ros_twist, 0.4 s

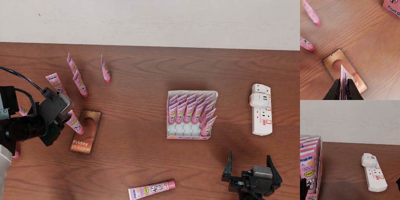R 242 -267 196, 99 -12 -6, -11 -98 15, 96. L 331 246 228, 51 -43 -74, -69 -72 -6, 6. Camera 75 -4 878, 44 2 -90, 4 -100 0

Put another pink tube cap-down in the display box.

right_twist: {linear: {x: 0.000, y: 0.000, z: 0.000}, angular: {x: 0.00, y: 0.00, z: 0.00}}
right_gripper: {position: 0.096}
left_twist: {linear: {x: -0.002, y: -0.115, z: 0.006}, angular: {x: 0.00, y: -0.02, z: -0.09}}
left_gripper: {position: 0.000}
